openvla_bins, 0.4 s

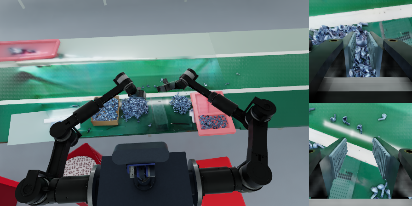R 53 -112 1309, -26 -5 97, 91 -36 22, 37. L -94 -37 1285, 8 9 99, 100 5 -8, 17. Camera 1152, -1 -56 -83

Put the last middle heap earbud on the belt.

128 128 128 128 128 128 119 103 76 193 169 139 142 38
